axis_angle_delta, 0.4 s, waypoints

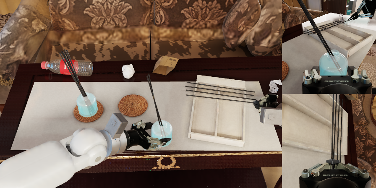R 750 -372 58, 78 14 -61, 62 -8 78, 2. L 643 -51 36, 51 -70 -49, -81 -59 0, 68. Camera 8 -3 886, 69 2 -72, 1 -100 -2

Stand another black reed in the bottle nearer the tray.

right position: -0.2 1.4 7.3; rotation: -0.62 -0.46 0.64 17.6; gripper: 0.0
left position: -0.1 0.1 -0.3; rotation: 0.72 0.69 -0.02 0.4; gripper: 5.8
